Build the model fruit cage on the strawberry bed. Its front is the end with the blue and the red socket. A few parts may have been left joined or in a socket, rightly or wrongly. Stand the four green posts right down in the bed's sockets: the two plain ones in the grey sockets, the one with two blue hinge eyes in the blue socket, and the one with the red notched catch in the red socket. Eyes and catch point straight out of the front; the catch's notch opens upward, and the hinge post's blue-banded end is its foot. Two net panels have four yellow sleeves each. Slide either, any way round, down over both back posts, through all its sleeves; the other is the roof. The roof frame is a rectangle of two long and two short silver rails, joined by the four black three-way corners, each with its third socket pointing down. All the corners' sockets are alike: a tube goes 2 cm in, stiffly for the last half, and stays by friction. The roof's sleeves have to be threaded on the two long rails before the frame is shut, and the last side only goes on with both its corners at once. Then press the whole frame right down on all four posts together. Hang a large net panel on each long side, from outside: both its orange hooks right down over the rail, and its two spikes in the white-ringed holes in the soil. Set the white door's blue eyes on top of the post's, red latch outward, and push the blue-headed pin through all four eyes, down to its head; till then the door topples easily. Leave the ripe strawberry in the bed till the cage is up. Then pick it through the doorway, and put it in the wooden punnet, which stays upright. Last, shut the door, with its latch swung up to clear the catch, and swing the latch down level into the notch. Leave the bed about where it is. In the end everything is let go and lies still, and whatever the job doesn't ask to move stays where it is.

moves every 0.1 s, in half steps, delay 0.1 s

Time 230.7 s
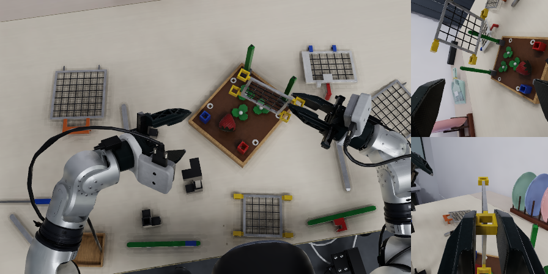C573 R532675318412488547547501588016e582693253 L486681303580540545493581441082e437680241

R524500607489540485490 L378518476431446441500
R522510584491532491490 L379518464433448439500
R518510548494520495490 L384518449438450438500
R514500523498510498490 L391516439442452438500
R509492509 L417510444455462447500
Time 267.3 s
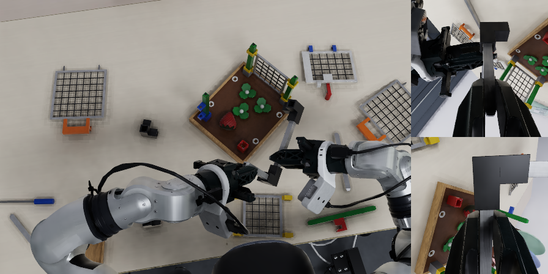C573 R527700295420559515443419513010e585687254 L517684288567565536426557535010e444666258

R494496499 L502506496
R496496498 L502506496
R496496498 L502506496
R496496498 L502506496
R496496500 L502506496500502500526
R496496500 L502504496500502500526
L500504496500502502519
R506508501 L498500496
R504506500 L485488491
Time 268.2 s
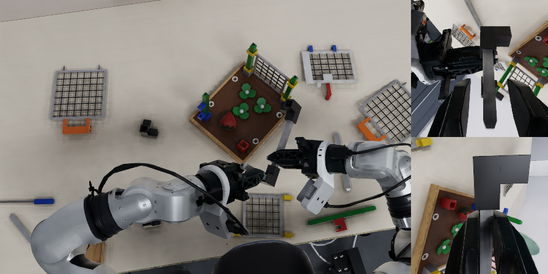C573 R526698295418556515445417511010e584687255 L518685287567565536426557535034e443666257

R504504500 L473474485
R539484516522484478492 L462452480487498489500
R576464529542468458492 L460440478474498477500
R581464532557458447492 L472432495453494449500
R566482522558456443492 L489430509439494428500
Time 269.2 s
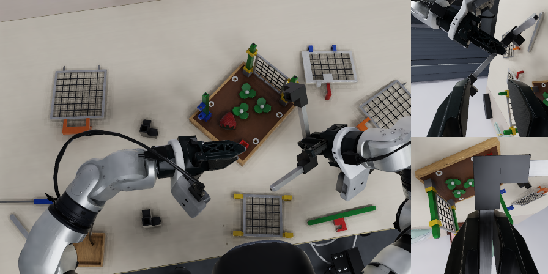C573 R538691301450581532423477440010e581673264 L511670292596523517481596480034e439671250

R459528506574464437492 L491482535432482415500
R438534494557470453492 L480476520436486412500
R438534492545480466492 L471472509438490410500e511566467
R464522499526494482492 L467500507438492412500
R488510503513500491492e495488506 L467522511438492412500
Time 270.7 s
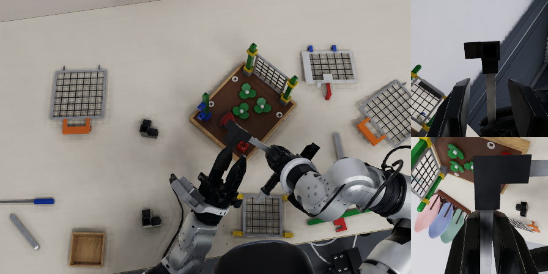C573 R526698299469574560443536426010e578671268 L511686296539448576547441435035e462710229

L505492492
L505490492
L505494494
L504498496
L502500496
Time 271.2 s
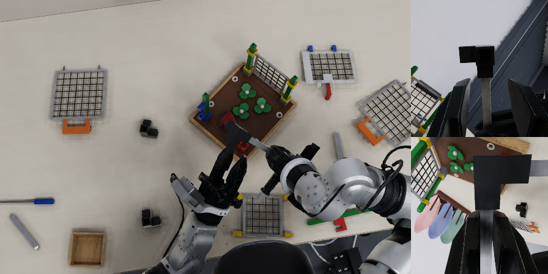C573 R526698299469574559444536426010e578671268 L511684296539447575545440434035e462710229

hold
hold
hold
hold
L504498516498500498500
L509492531497500494500
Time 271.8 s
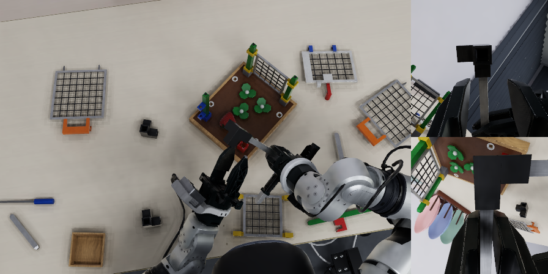C573 R526698299469574559444536426010e578671268 L511684296540447575545440433035e462710230

L511488537496498496500
L507486537
L505488529
L504490522
L501494514
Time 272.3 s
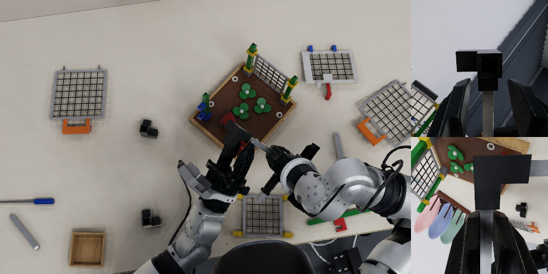C573 R526698299469574559444536426010e578671268 L514682301539447575543438434035e465710235

L497496510
L497498506
L497498506
L497496506
L495496506
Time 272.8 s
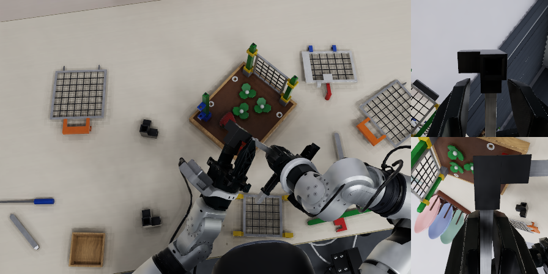C573 R526698299469574559444536426010e578671268 L515682303539447576543438435035e465710236

L496496504
hold
hold
L500500500500500500465
L500500500500500500465
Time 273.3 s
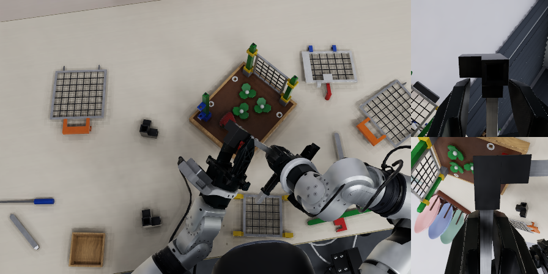C573 R526698299469574559444536426010e578671268 L514681303538447576544438435021e465710236

L500500500500500500480
L500502502498500500484
L500502502498500500484
L500502500500500500484
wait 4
L494496503
L487490505
L484484504
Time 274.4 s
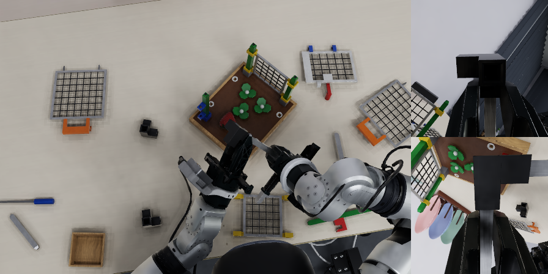C573 R526698299469574560443536426010e578671268 L514681303539447575543438434017e465709236

L480478504
L475476506
L477476506
L479478506
L484478502
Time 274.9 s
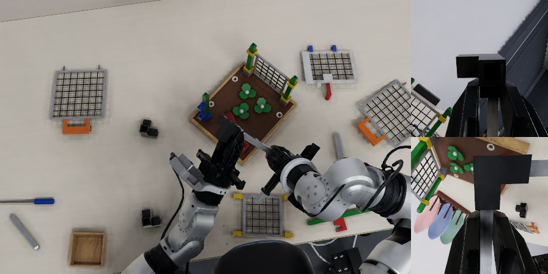C573 R526698299469574559444536426010e578671268 L510678305538448577544437436017e462708237

L492480499
L498486498
L500490496
L500490496
L500490496
L500490496
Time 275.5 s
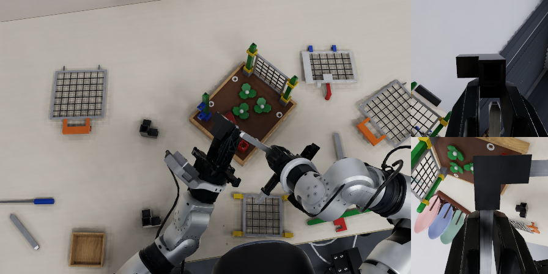C573 R526698299469574559444536426010e578671268 L508677305538448577544437436017e460708237

L502492496
L502494498
hold
hold
hold
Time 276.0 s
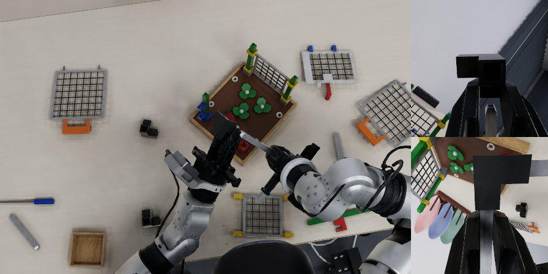C573 R526698299469574559444536426010e578671268 L509676305538447576543438435017e457706236

hold
L494510457514516521490
L486522416530534543490
L489536403539544556490
L499536409541548556490
L501544424543548556490
L498556434541546558490
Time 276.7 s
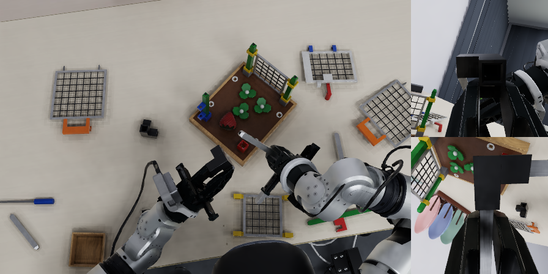C573 R526698299469574559444536426010e578671268 L507681288574452546537472411017e445698232

L503562444542544560490
L505566448544544562490
L508574457542544562490
L508580461540544564490
L511586471540542564490
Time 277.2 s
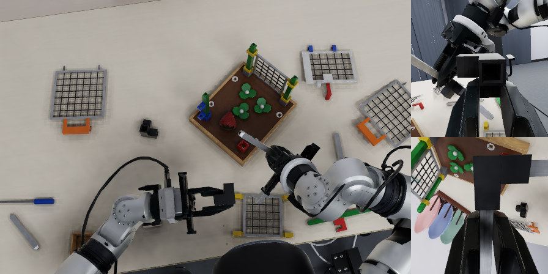C573 R526698299469574559444536426010e578671268 L509695274599487497499519402017e441691238

L512590477542542564490e514498542
L517594490542542564490e527504551
L520598498542542564490
L519588514535534556490
L518580520528526547490
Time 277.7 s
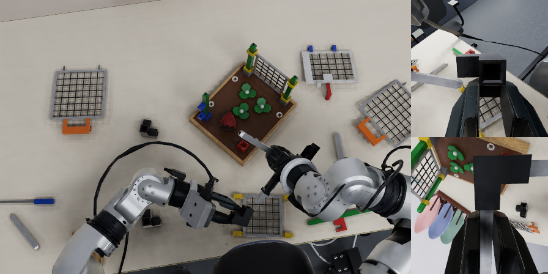C573 R526698299469574559444536426010e578671268 L514710271589533469457539419017e445690248

L506550517513512527490
L497526512505502515490
L493510507
L497504508
L497502508
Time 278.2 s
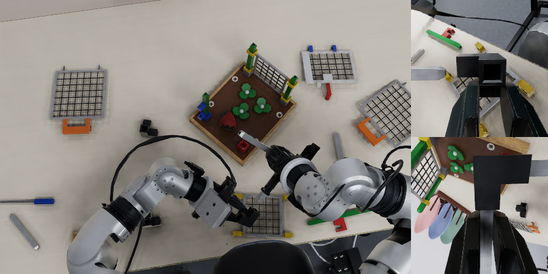C573 R526698299469574559444536426010e578671268 L516718272579550464443538427017e450690253

L497500508
L499498506
L500498504
hold
hold
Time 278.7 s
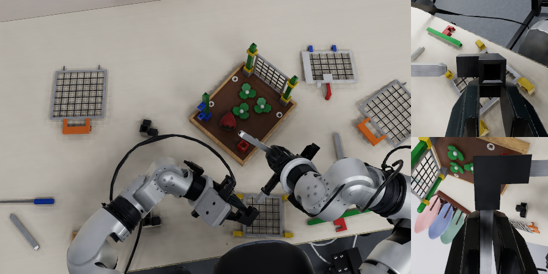C573 R526698299469574559444536426010e578671268 L516719273579550465443537427017e450690254

hold
L499498506
L501498510502504500490
L501498508
L504498502
hold
L502496498
